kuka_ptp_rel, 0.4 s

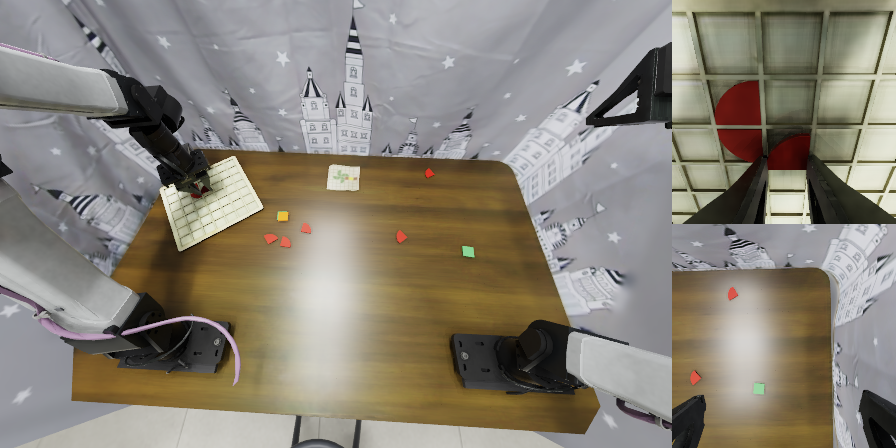R joints -13 75 91 -79 -6 -11, 277 -358 299, 46 0 -89, -2 -100 -1, 90. L joints 10 114 75 -51 0 -26, 348 371 24, -1 0 -100, 59 -81 -1, 23. Camera 30 -3 480, 45 4 -89, 5 -100 -2

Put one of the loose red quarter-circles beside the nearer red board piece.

L: PTP_REL {A1 0.13, A2 0.08, A3 -0.02, A4 -0.04, A5 0.34, A6 0.05}
L: GRIP(12.7)
